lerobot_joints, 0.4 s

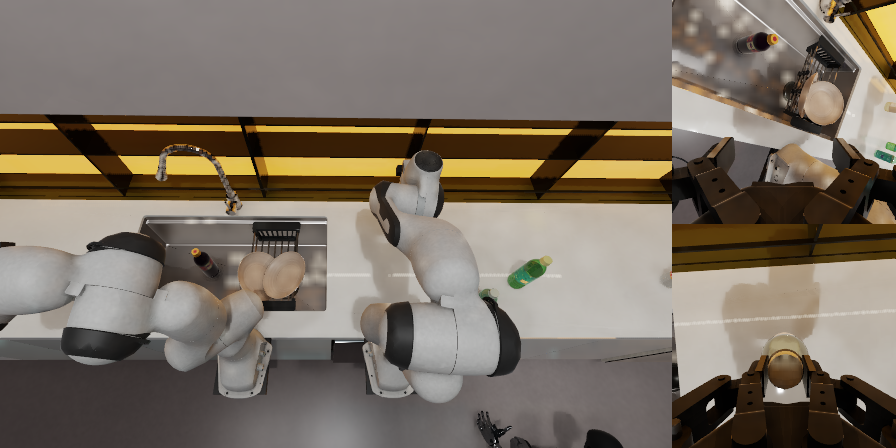R joints -9 -29 4 -155 3 137 -49, 415 -287 252, 20 -1 -98, -6 -100 0, 30. L joints 37 -4 47 -112 -17 77 13, 119 637 346, 27 -56 -79, 35 -70 62, 85. Camera -176 -41 1195, 49 -2 -87, 0 -100 2
{"right_j1.pos": -8.9, "right_j2.pos": -29.1, "right_j3.pos": 3.7, "right_j4.pos": -154.6, "right_j5.pos": 3.0, "right_j6.pos": 137.2, "right_j7.pos": -48.9, "right_grip.pos": 35, "left_j1.pos": 37.0, "left_j2.pos": -3.9, "left_j3.pos": 47.0, "left_j4.pos": -112.3, "left_j5.pos": -17.1, "left_j6.pos": 76.8, "left_j7.pos": 13.1, "left_grip.pos": 100}

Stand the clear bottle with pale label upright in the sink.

{"right_j1.pos": 5.0, "right_j2.pos": -32.1, "right_j3.pos": 7.4, "right_j4.pos": -156.3, "right_j5.pos": 5.9, "right_j6.pos": 136.1, "right_j7.pos": -49.1, "right_grip.pos": 0, "left_j1.pos": 37.0, "left_j2.pos": -3.9, "left_j3.pos": 47.0, "left_j4.pos": -112.3, "left_j5.pos": -17.1, "left_j6.pos": 76.8, "left_j7.pos": 13.1, "left_grip.pos": 100}
